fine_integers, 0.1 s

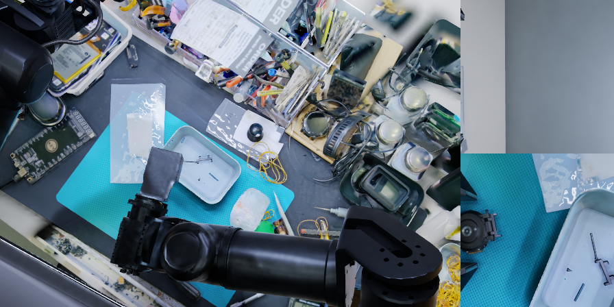R 168 25 21, 0 0 -100, 25 -97 0, 68. L 558 228 230, 94 -15 -30, -15 -99 2, 107. Camera 214 -90 1010, 14 8 -99, 49 -87 0
16830,2475,2093,-31156,-4010,44,6753,55782,22789,22972,24462,-1713,17861,10660

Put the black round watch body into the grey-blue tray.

16653,2493,1267,-31157,-4018,45,5444,55782,22789,22972,24462,-1713,17861,10660
